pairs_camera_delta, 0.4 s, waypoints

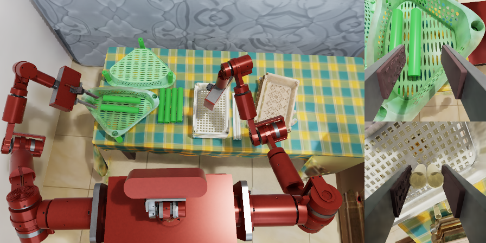R 149 -93 1213, 1 26 97, 56 -80 21, 32. L -375 -84 1178, 62 33 71, -10 94 -34, 38. Camera 1256, -1 -34 -94

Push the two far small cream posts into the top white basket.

R: position x=-4 y=+13 z=+31 rotation rx=+0.2 ry=-0.1 rz=+0.0 grip=-6 | L: position x=+0 y=+1 z=+2 rotation rx=+0.0 ry=-0.2 rz=+0.1 grip=-1
